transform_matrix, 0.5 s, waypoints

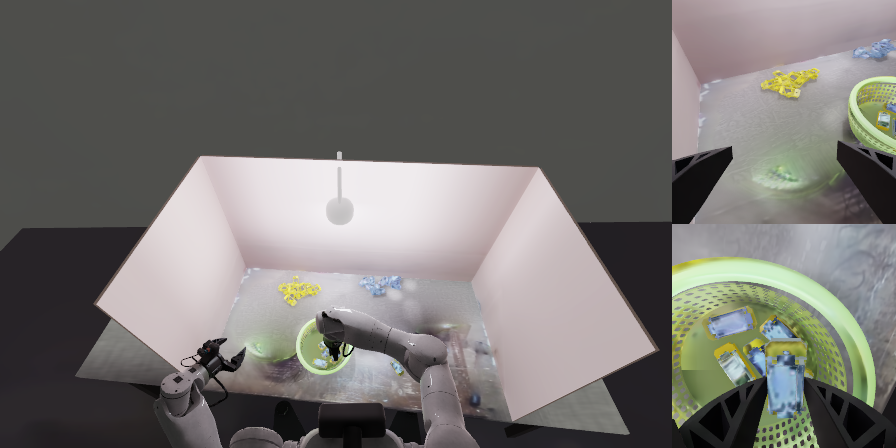R 400 63 105, 0 2 -100, -99 -17 -1, 27. L 366 411 229, 76 -31 -56, -39 -92 -3, 90. Camera -52 13 1322, 68 2 -73, 1 -100 -2
right matrix: 0.169 -0.986 0.002 0.400 -0.985 -0.169 0.023 0.063 -0.022 -0.006 -1.000 0.105; gripper: 0.027
left matrix: 0.510 -0.393 0.765 0.366 -0.242 -0.919 -0.311 0.411 0.825 -0.027 -0.564 0.229; gripper: 0.090

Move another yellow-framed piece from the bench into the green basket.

right matrix: -0.025 -1.000 0.004 0.415 -0.993 0.025 0.117 0.139 -0.117 -0.001 -0.993 0.103; gripper: 0.014
